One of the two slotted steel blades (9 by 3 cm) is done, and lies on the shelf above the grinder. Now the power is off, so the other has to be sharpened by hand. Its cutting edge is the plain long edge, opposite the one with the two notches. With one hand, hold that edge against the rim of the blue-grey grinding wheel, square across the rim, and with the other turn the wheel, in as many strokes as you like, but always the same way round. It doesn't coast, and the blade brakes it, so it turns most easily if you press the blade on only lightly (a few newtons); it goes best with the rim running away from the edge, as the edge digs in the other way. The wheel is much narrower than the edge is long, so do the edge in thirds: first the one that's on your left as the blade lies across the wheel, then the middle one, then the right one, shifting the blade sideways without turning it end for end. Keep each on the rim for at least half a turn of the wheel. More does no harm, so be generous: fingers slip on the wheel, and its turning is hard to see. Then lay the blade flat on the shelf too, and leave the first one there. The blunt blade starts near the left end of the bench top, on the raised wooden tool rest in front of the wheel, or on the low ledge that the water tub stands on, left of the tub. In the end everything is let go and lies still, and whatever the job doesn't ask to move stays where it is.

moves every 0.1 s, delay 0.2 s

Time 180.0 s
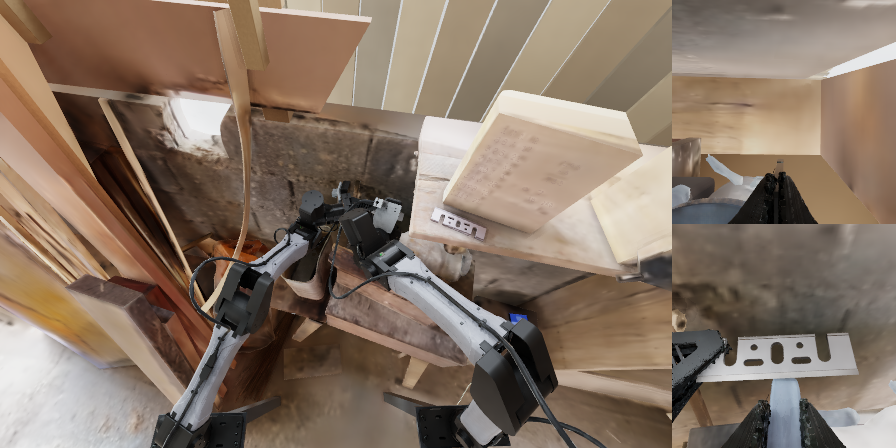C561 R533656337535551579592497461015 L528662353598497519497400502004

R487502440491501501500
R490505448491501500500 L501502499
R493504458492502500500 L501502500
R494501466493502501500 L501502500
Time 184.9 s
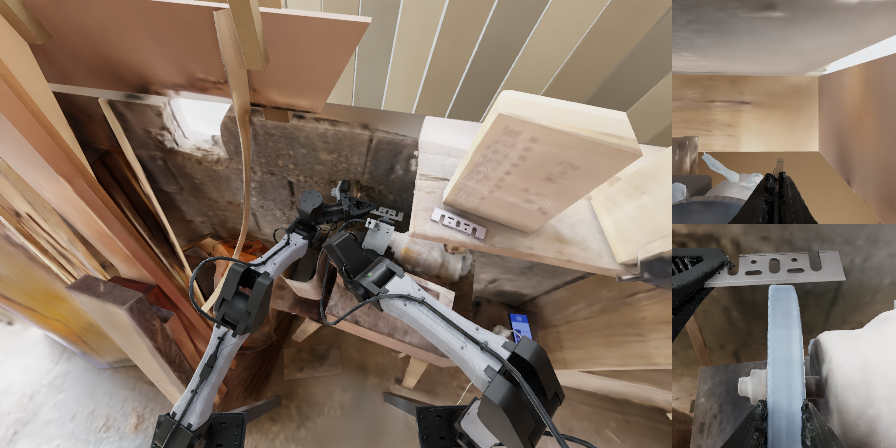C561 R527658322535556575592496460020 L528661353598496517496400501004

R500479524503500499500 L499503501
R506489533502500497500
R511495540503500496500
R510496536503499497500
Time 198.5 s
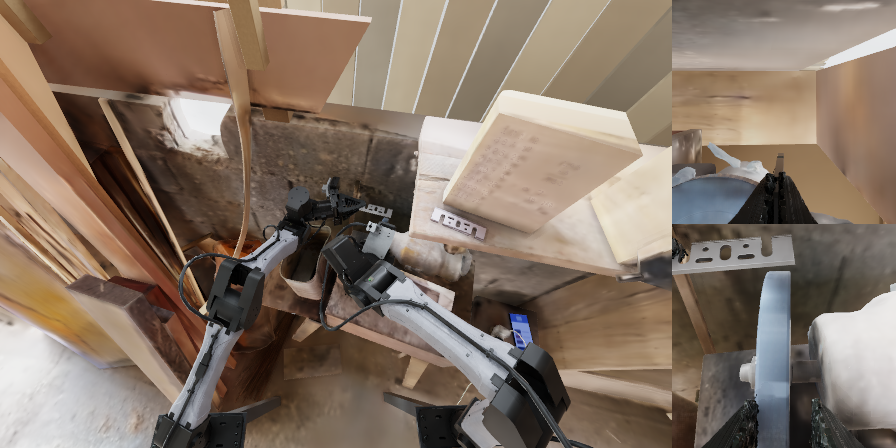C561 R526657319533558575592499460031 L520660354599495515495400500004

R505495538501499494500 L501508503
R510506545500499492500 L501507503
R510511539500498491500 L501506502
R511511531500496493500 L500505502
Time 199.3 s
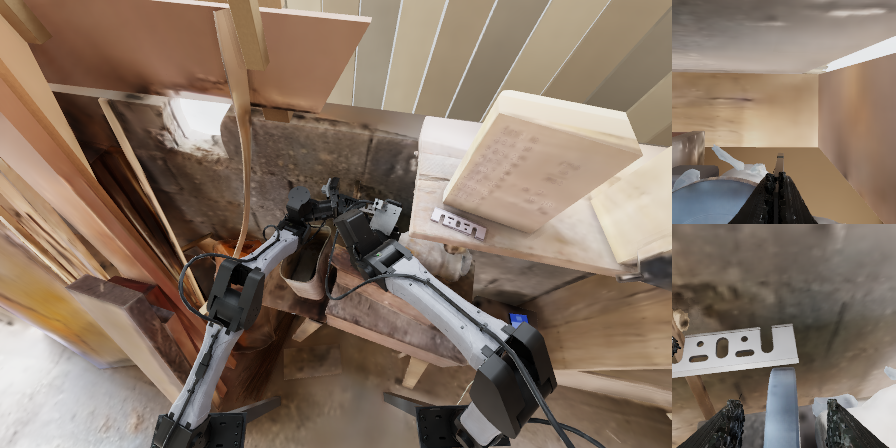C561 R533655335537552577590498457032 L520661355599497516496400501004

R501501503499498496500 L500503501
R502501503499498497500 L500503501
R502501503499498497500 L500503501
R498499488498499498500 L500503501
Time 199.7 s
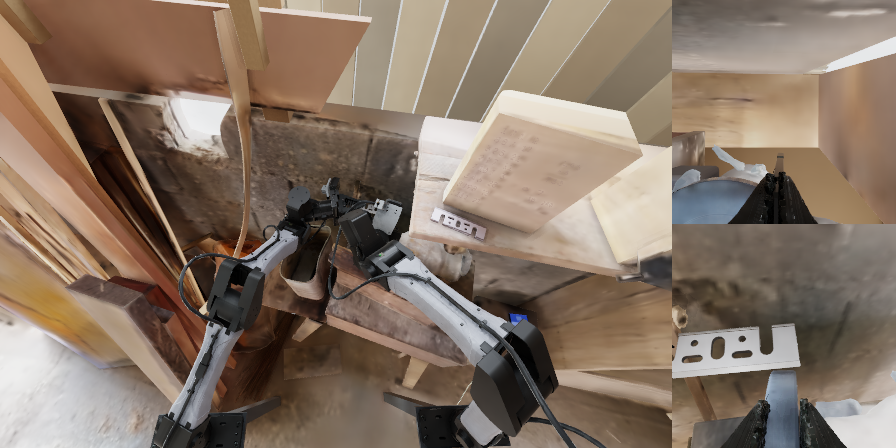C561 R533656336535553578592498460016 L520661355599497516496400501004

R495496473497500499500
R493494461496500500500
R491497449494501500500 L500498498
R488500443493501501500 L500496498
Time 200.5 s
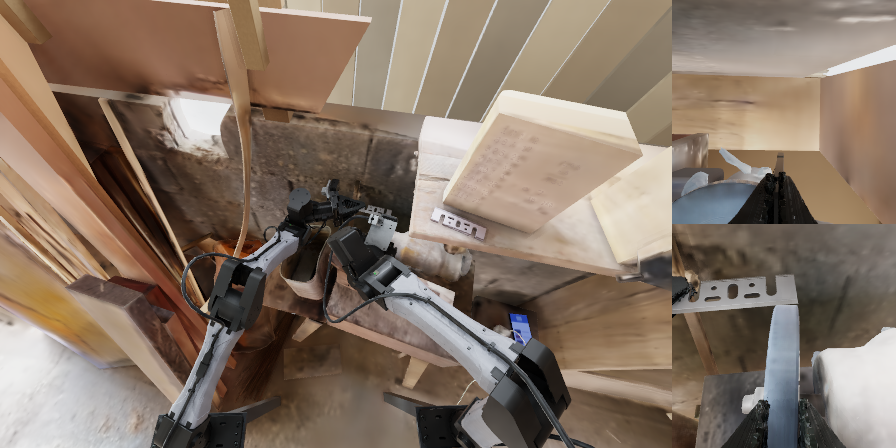C561 R528656324533555577592499462015 L520663355598497517496400503004

R496491494497501499524 L500496498
R498486513500501499513 L500496498
R500486526502501498500 L500496498
R505496535502501496500 L500495498
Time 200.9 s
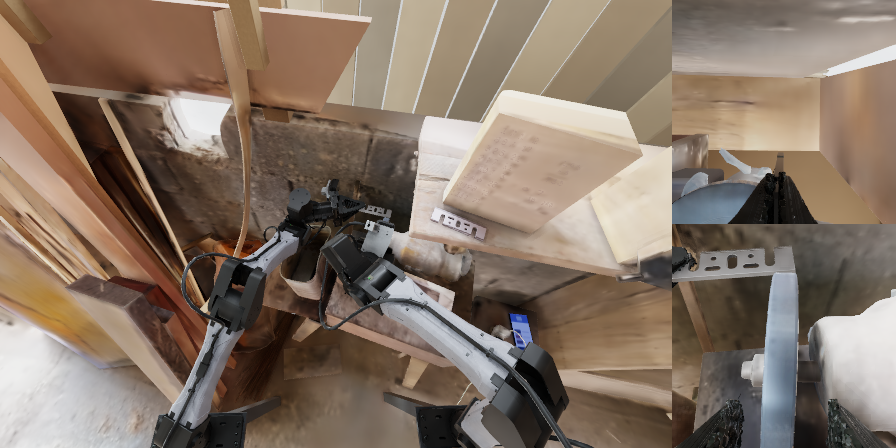C561 R526656320533557575592498461039 L520663355598497517496400502004

R510506542502500494500 L500495498
R508509537501499494500 L500495498
R510509529502498496500 L500495498
R512508521502497498500 L500495498
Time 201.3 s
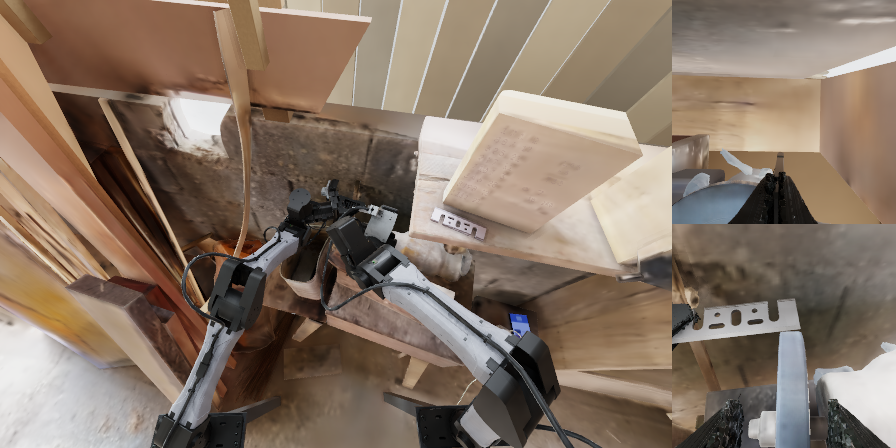C561 R529654330536554576591498459039 L520664355598497518497400503004

R507507513502497499475 L500495498
R502509506499497499475 L500495498
R494502503500497501486 L500495498
R500502499 L500495498
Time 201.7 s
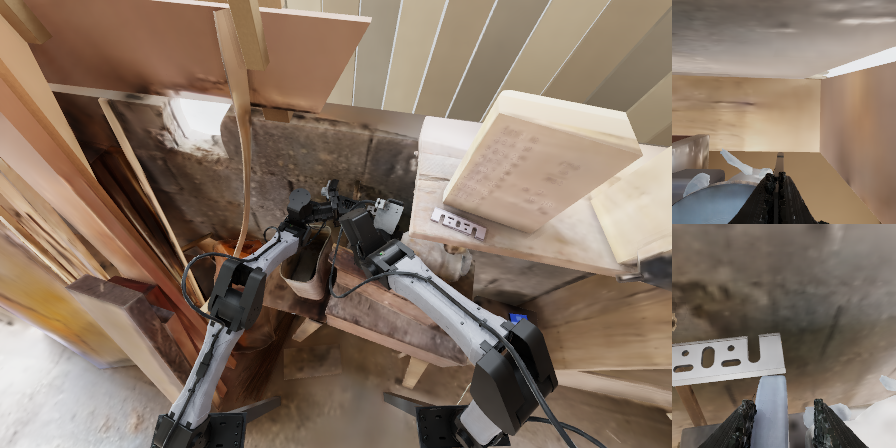C561 R534656336536552577591497459021 L520664355598497518497400503004

R500502499 L500495498
R500502499 L500495498
R497499485498500499500 L500495498
R494497470497500500500 L500495498
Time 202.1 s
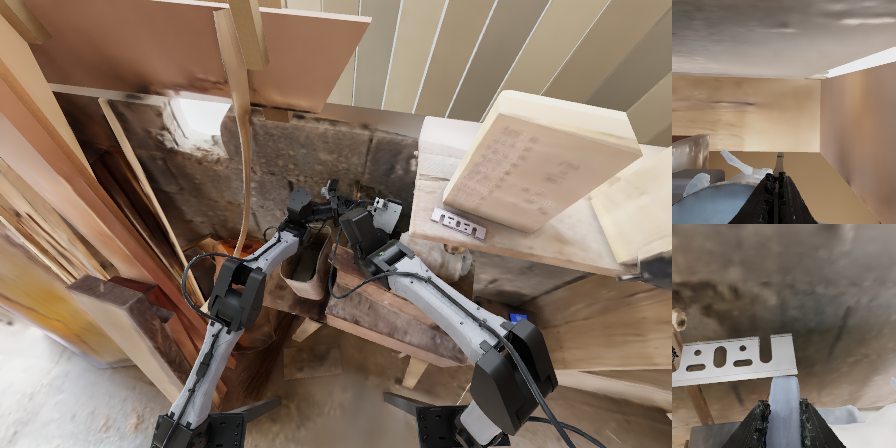C561 R533656337535552578592497461015 L520664355598497518497400503004

R493495459495500501500 L500495498
R490497448494501501500 L500496498
R487501441491501500500
R491504448492501500500 L500506502
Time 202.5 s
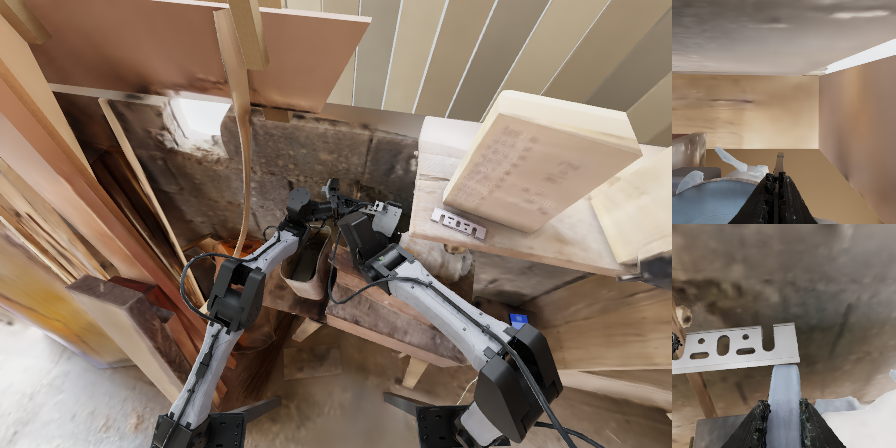C561 R532655333534552579592499461015 L520661354599496516496400501004

R493504457492501500500 L499509505497498501496
R493502465493502501500 L499512506496498501496
R495498479494502500524 L500513506496497501496
R496494492495501499524 L500513506496497501496
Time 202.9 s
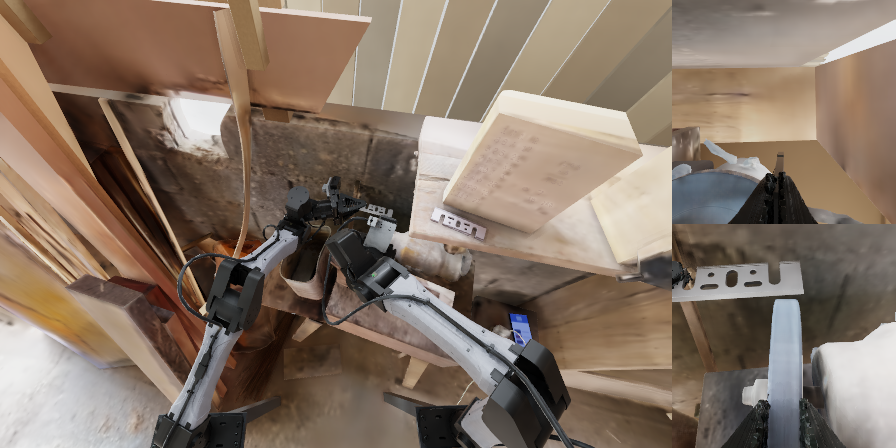C561 R527656323533555577592498461015 L520659353599495513495400498004

R498487512499501499513 L499513507496497501496
R498486526502501499500 L499512506496497501496
R504497536502501497500 L500511506497497501496
R509506542501500495500 L500510505498498501496
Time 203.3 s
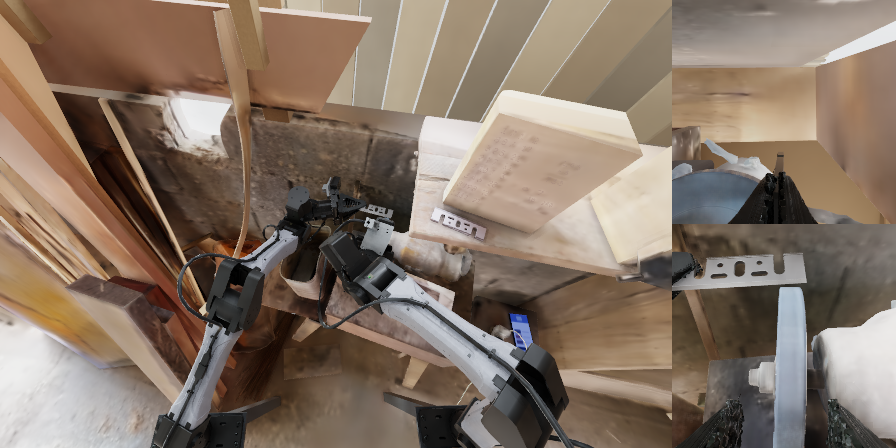C561 R526653322533556576592499461039 L520659353599495514495400499004

R508507538502499496500 L500509504
R510506529503498498500 L499507503
R512506521503497500500 L500504502
R507507513501497501475
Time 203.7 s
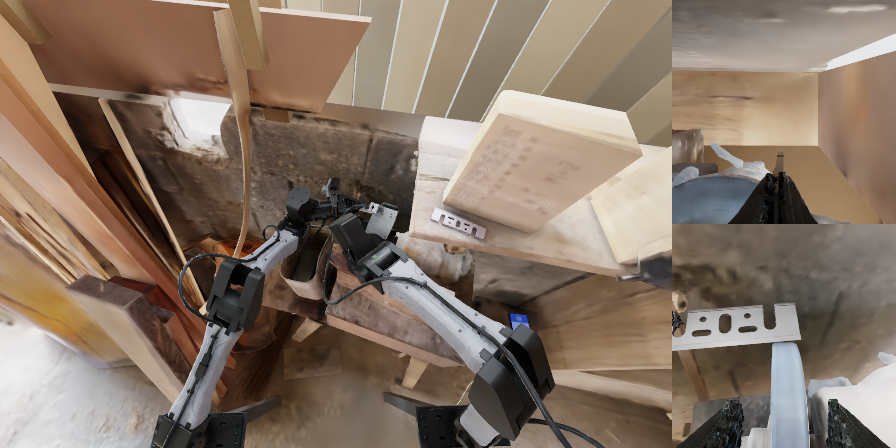C561 R531655332538553576591495459039 L520661354599497516496400502004

R502507507500497501475
R495499504501497502486 L500496498
L500494498
L500494498
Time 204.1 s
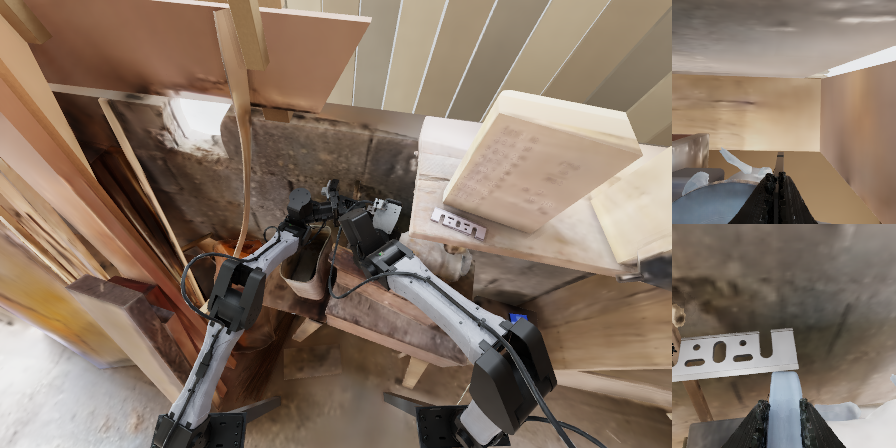C561 R533657336535552578592497461015 L520663355598497517497400503004

L500494498
R497497486499500500500 L500495497
R494494471497500501500 L500495497
R493492459496500501500 L499495497
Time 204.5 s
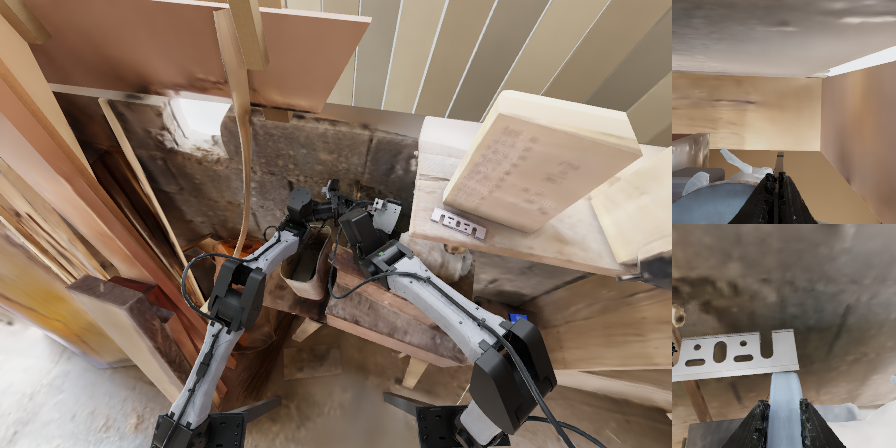C561 R533657337535552578592496461015 L520663355599498517497400503004

R490495448494501501500 L499496497
R488499442493501501500 L499497498
R491501450493502500500 L499499498
R493500458493502501500 L500501499
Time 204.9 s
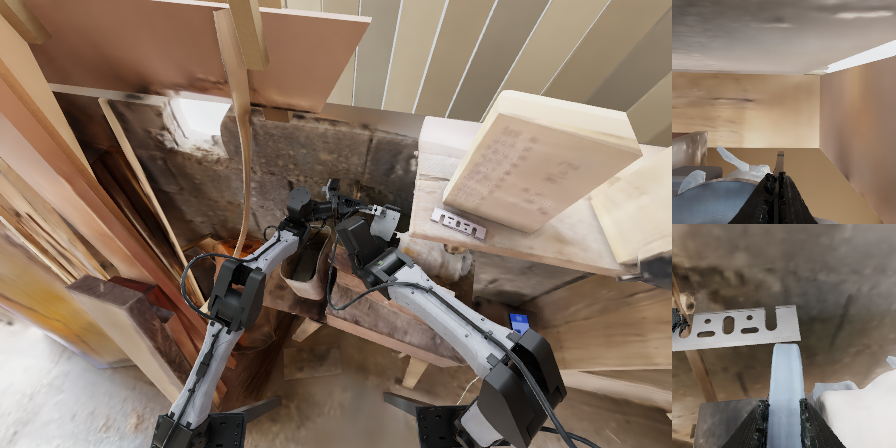C561 R530656330533553578592498462015 L520662355599496516496400501004

R493496465494502501500
R494492479495502500524
R495488491496501499524 L500502500
R498483510500502499513
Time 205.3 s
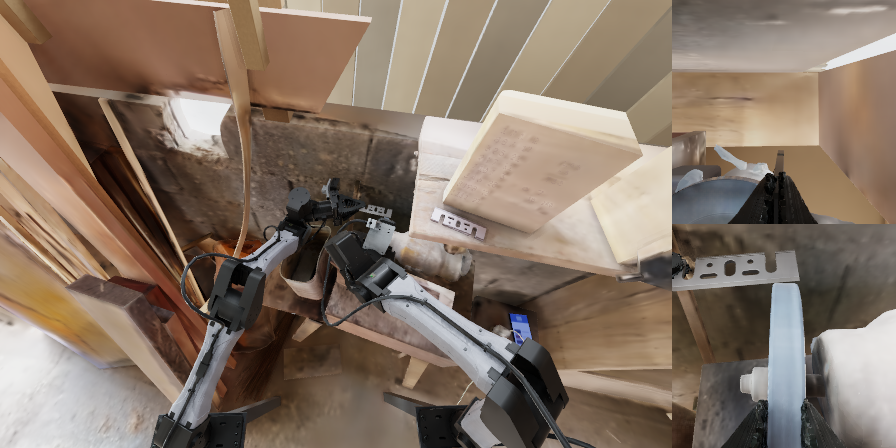C561 R527658322533557575592497461020 L520662354599496515496400500004

R500483525503502499500 L500502500
R506494534502501497500
R511505541502501495500
R508507538502500495500
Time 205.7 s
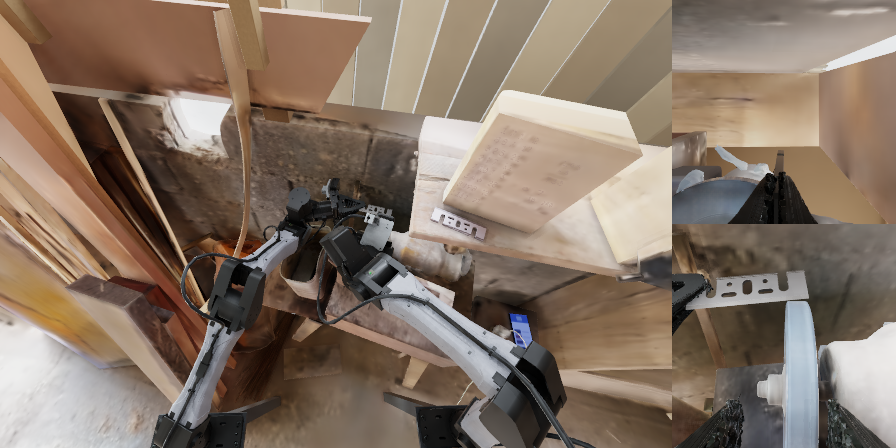C561 R526653324533556576592499461038 L520662355599496516496400500004

R510508529503499497500
R512507521503498499500 L500498498
R508506513502498500475 L500498498
R503506506500498501475 L500497498
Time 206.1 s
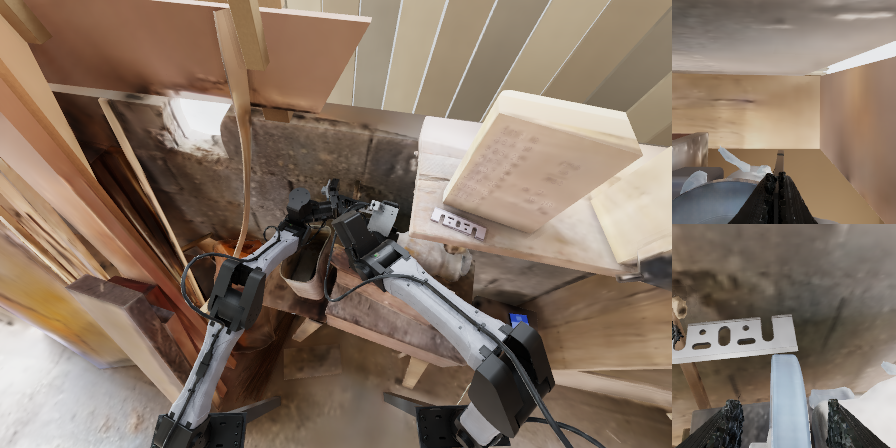C561 R532655334537553577591495459038 L520663355599497517496400502004

R495500503500497502487 L500496498
L501496497
L501495497
L500496497
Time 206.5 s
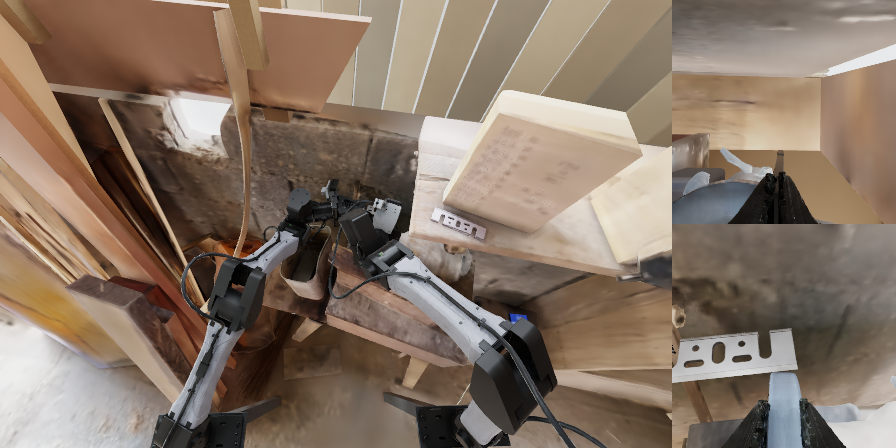C561 R533657337535552578592496461015 L520663355598497517497400502004

R497497485499500500500 L500495497
R494495471497500501500 L500495497
R492493459496501501500 L500495497
R490495449494501501500 L500496497
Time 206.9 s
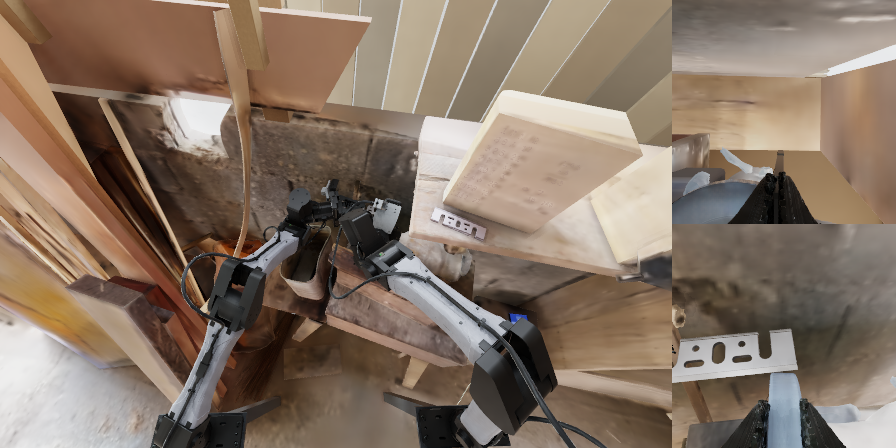C561 R533657336535552578592497461015 L520663355598497517497400502004

R488499442493502501500 L501498498
R491502450493502501500 L501498499
R493501459493502500500 L501498498
R494499466494502500500 L501498499
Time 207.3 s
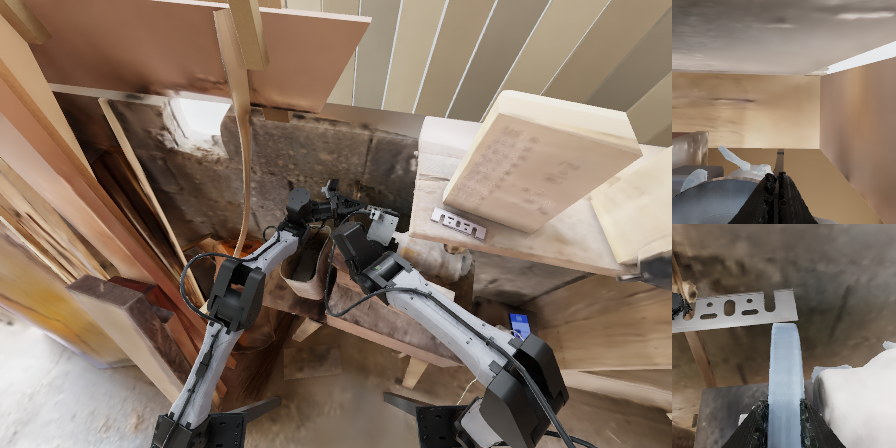C561 R529656327533554577592498462015 L520663355599497516497400502004

R495495480495502500524 L501498499
R496491492497502500524
R498485511500502500513 L501499499
R498484526503502500500 L501498499
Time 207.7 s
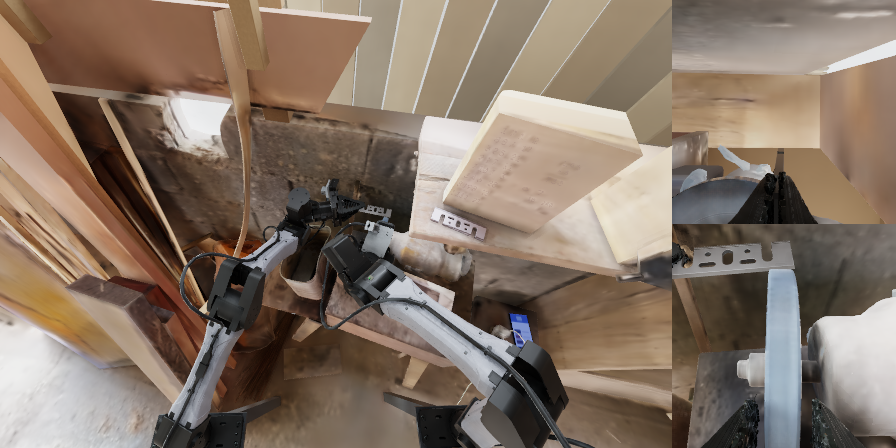C561 R527658320534558574592495462032 L520663355599497516497400502004

R503494533503501498500 L501499499
R507505534501501496500 L501498499
R505508530501500496500 L501498499
R500505527502499498500 L501499499
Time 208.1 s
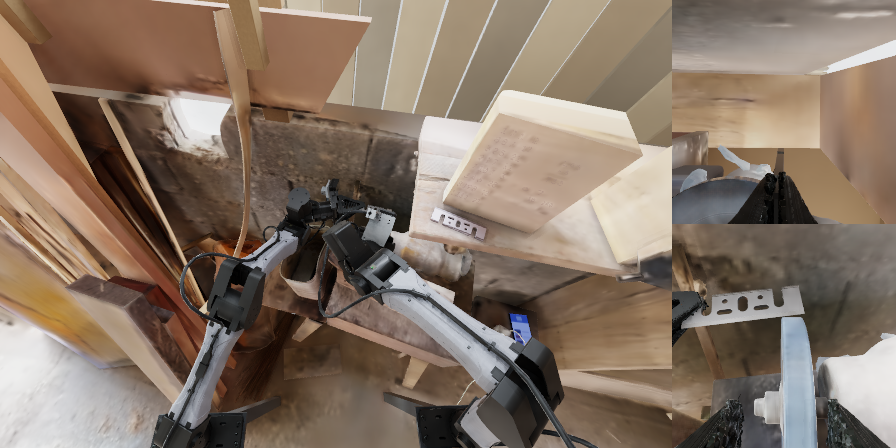C561 R527652327534555576592498460038 L520663355599497516497400502004

R495500521503498499500
R497501516
R499502513
R501506510
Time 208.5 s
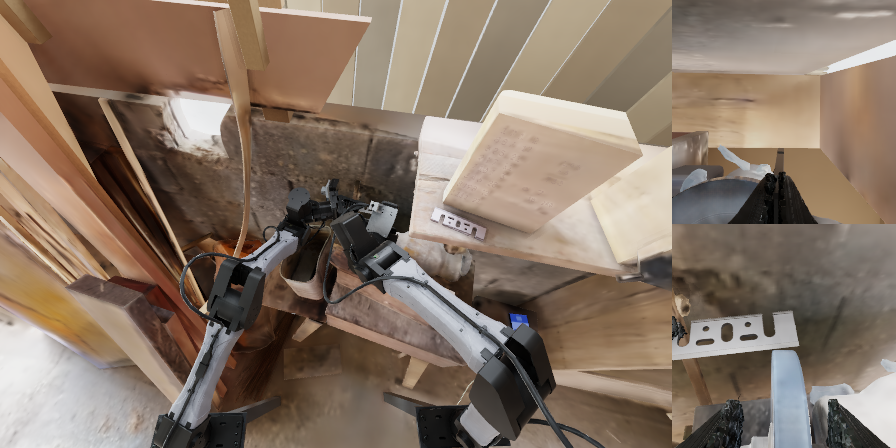C561 R530654333536553577592495460038 L520663355599497516497400502004

R502509508
R502512505
R502513504
R502512503
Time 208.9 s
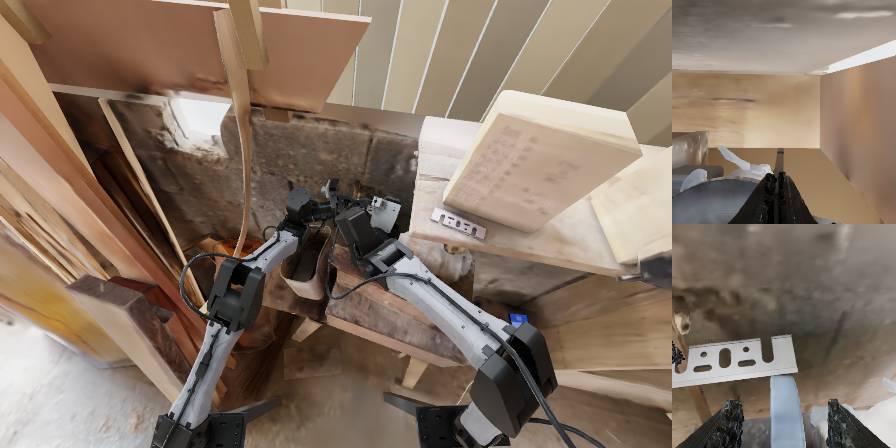C561 R532653336537551578592496460038 L520663355599497516497400502004

R499510502
R497507502
R495505501
R495505501
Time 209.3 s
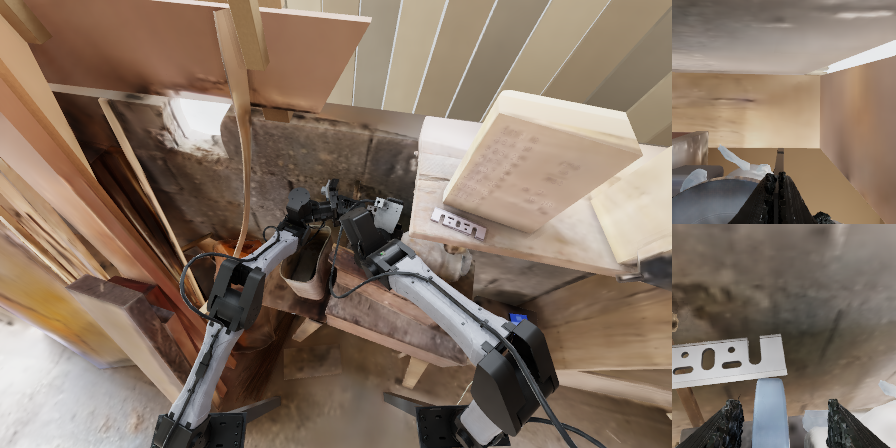C561 R534655336537551578591495460038 L520663355599497516497400502004

R496505500
R496505500
R497505500
R497504500
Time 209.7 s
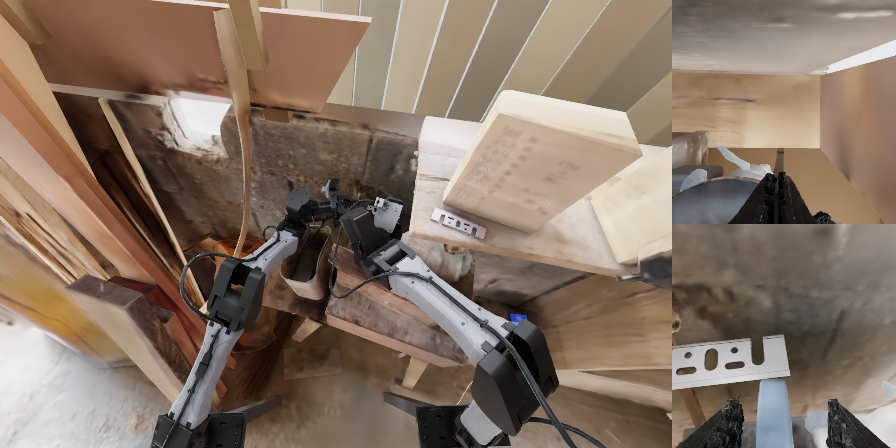C561 R534655337536551578592495461038 L520663355599497516497400502004

R498504500
R499503500
R499503500
R499503500
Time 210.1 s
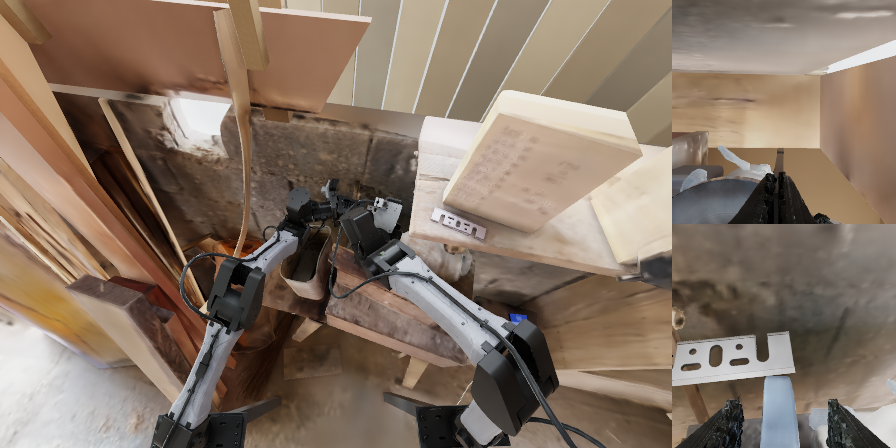C561 R533656337535552578592496461038 L520663355599497516497400502004

R499503500
R500503500
R500503500
R500502500
R499502500
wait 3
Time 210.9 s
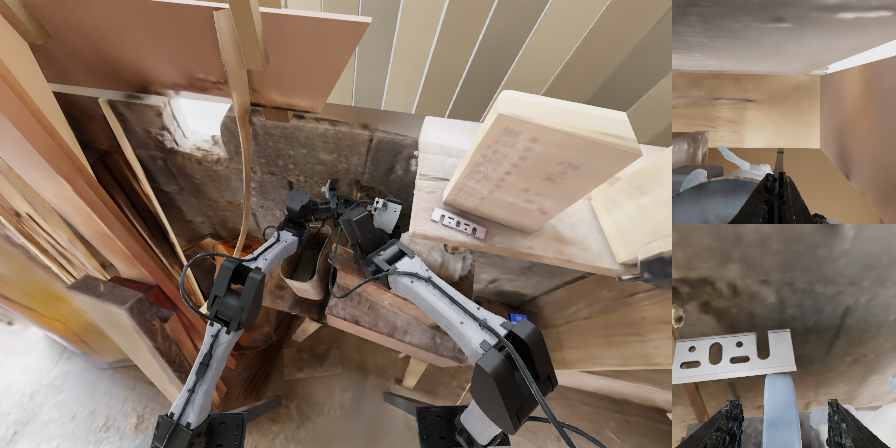C561 R533657337535553578592495461038 L520663355599497516497400502004

hold
hold
R500499500501500500475
R501499500501500500475
R501499500501500500486
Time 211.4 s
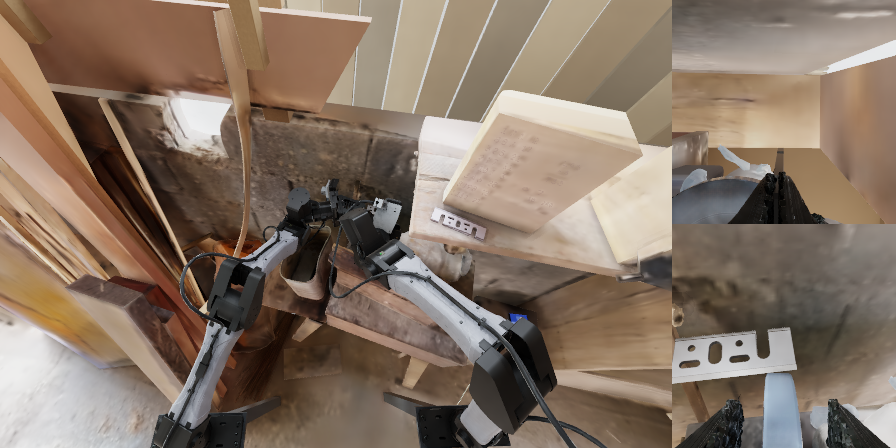C561 R533657337535553577592496461033 L520663355599497516497400502004

hold
hold
hold
R498496485499500500500
R495494470497500500500 L500499499500501500496
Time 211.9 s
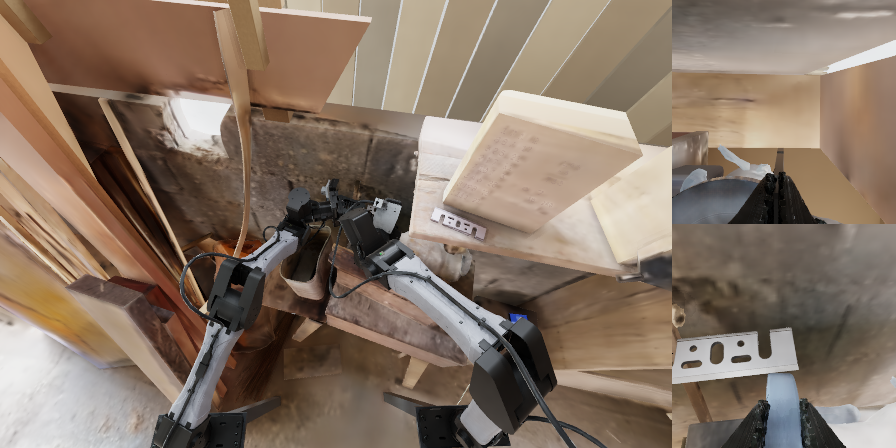C561 R533657337535552578592496461015 L520663355599497516497400502004

R495492459496501501500 L500499498
R490494447494500501500
R487498440491500500500 L500503500
R490500447491500500500 L500506502
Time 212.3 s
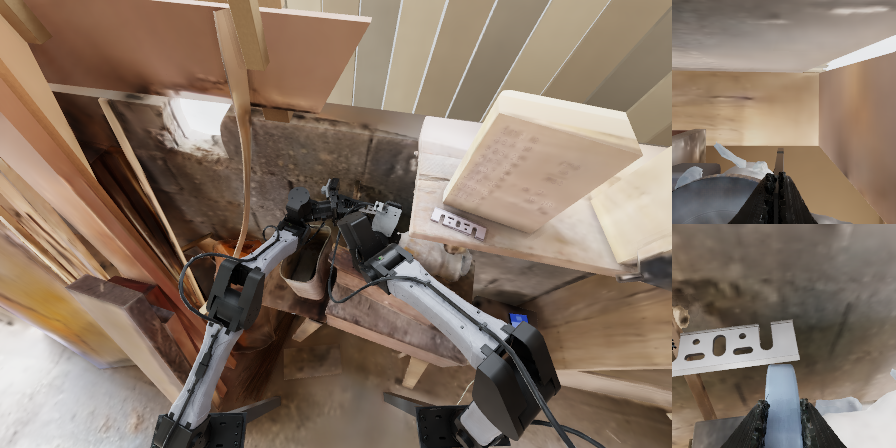C561 R532656334535551579592500460016 L520661354599496515496400501004

R492500456491500500500 L500507504
R493497464492500501500 L500509505
R494493478493500500523 L499511506499497501496
R495489491495499500523 L499512507498497501496
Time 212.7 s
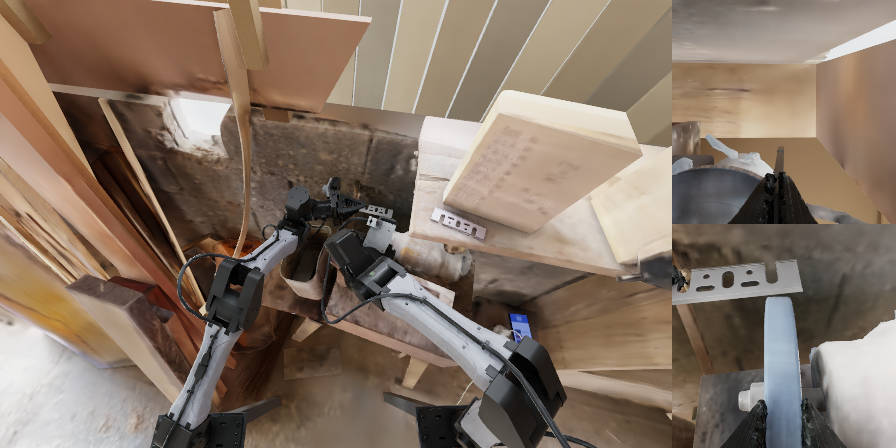C561 R528657323535554576591498459016 L520659353599496512496400500004

R496481496497499501514 L498512507498496501496
R496478497497500501500 L499511507498497501496
R492475485496498500500 L498510507498497501496
R488470476495497499500 L498509506498497500496
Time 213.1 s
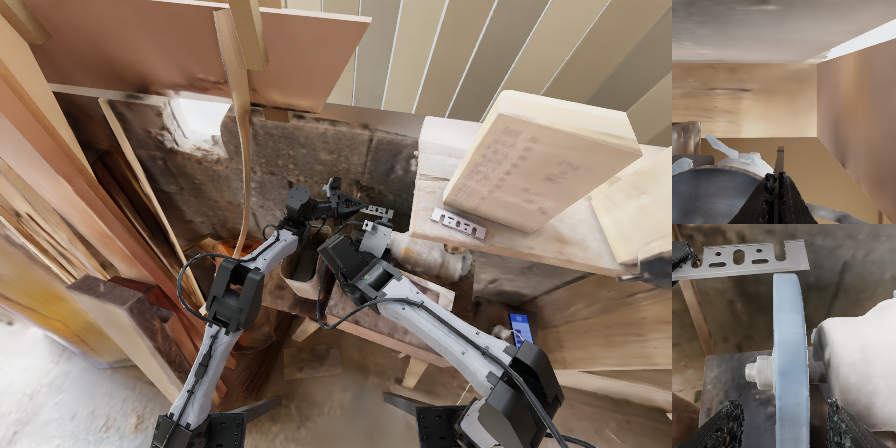C561 R525656320534557575592497460038 L520659353599496512496400500004

R483470466493493498500 L498501505
R481467460492489498500 L497492505500499500496
R486467460491488497500 L497485504
R491465459491485497500 L498470499501501499496
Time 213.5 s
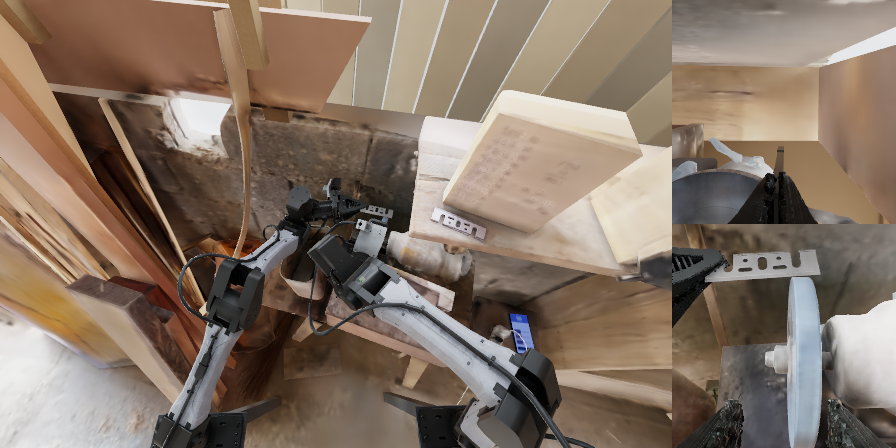C561 R520650316531558575593496465039 L521660353599497513497400502004

R493461459490482498500 L499455494503503498496
R498467466492485498500 L499453493504503498496
R499469467491482497529 L502441483506506497496
R500472467491480496529 L505429474509508496496
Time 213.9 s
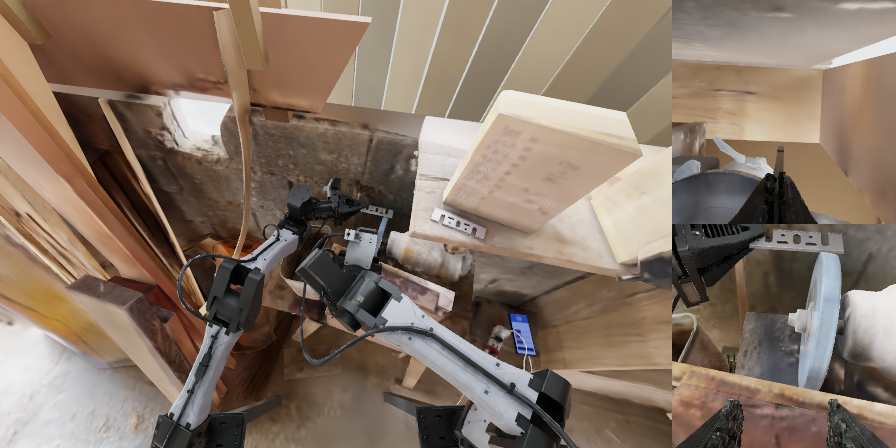C561 R514644306522563574597493478039 L521661354599499513498400505004

R501477473492483496515 L504430475510508495496
R503479478494487497500 L503434477510507495496
R506478477494485497500 L502436475510506495496
R507475472492480497500 L499435472510505495496
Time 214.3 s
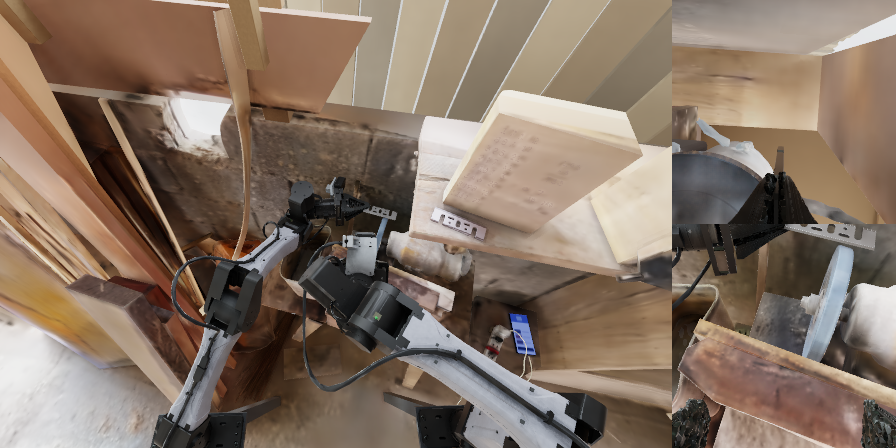C561 R513639300512567573599491492067 L523656349600499507499400505004

R507474472494481499500 L496437477510504495496
R514470470494479499500 L498431471512505494496
R520471469493477499500 L499430466513506493496
R519479472493480497500 L497437470512505493496
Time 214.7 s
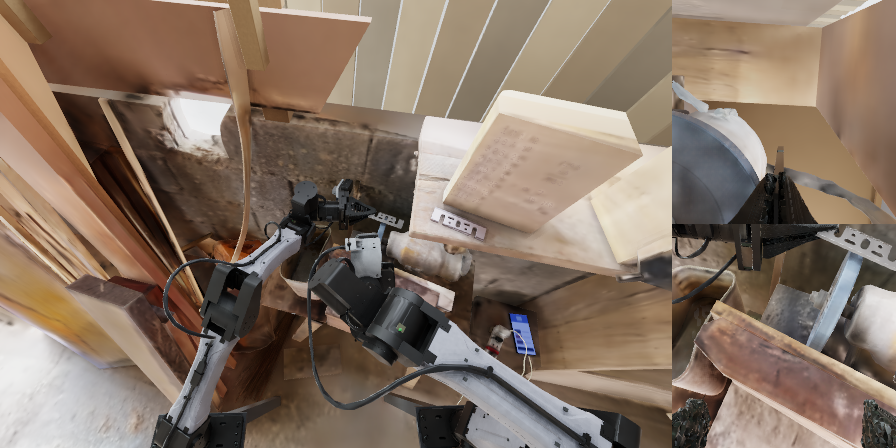C561 R513634295502570572599491506067 L526651341600499498500400505004

R525479473495480497500 L497439470513505493496
R531480474496480498500 L495442469514505493496
R535479473496479498500 L493444468513505493496
R538476471498479499500 L493444465514505492496
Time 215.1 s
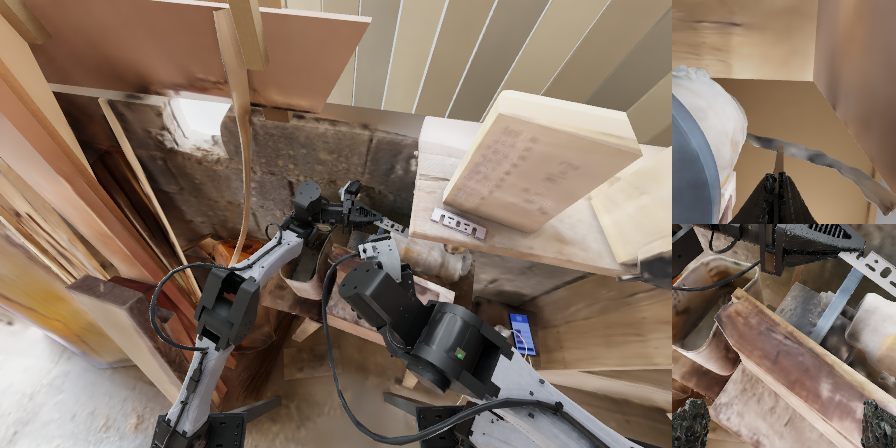C561 R517626290489571569597493523067 L528646332599499489499400503004

R536477469499478499500 L494445464514506492496
R536481468499478499500 L493447463514506492496
R524489474498482498500 L492449474513503492496
R522492471499481498500 L492451473513502492496
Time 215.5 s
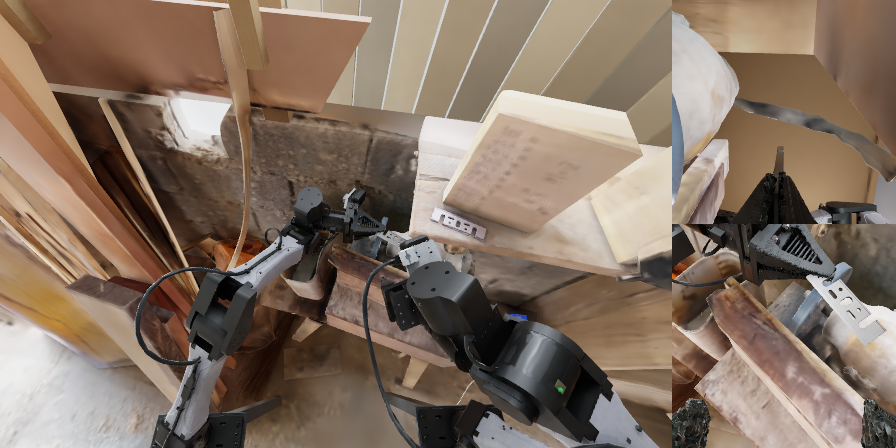C561 R529618285478570568593495535067 L529643322598499480499400502004

R524494468500479497500 L492452471512502492496
R531492465502478498500 L493453466512502492496
R532489460505475498500 L496450460513502491496
R524492457506471498500 L498449457513502490496
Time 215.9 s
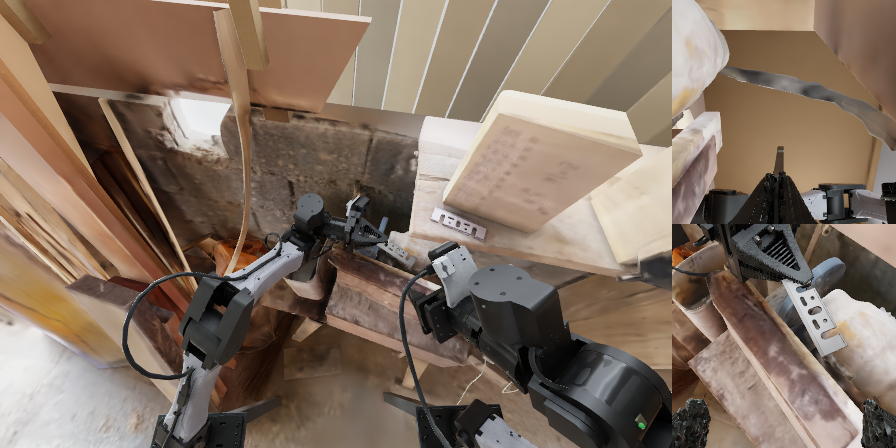C561 R539615281472570566589493545067 L530642314597499474499400500004

R511498462504472497500 L497450466513500489496
R499502468505472498500 L497450471513498489496
R491503473505473499500 L496452477512496489496
R490503476506475501500 L496453479510496489496
